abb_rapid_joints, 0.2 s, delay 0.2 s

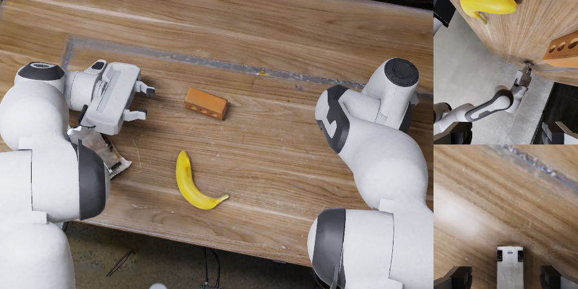R joints 8 46 -11 -98 14 143 4, 663 -276 41, -1 1 -100, 50 -87 -1, 59. L joints 3 47 21 -102 -83 69 -10, 570 233 164, 0 -100 0, 90 0 -43, 60. Camera 155 -5 1285, 30 5 -95, 18 -98 0
T_ROB_R: MoveAbsJ [8.1,46.3,-11.2,-98.0,13.9,142.7,4.4], vmax, fine, tool0;
T_ROB_R: g_MoveTo 59.4;
T_ROB_L: MoveAbsJ [2.5,46.9,20.7,-102.2,-83.0,68.7,-9.9], vmax, fine, tool0;
T_ROB_L: g_MoveTo 60.0;

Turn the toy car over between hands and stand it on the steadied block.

T_ROB_R: MoveAbsJ [7.6,50.2,-10.8,-94.6,14.0,143.2,4.8], vmax, fine, tool0;
T_ROB_R: g_MoveTo 59.1;
T_ROB_L: g_MoveTo 61.4;
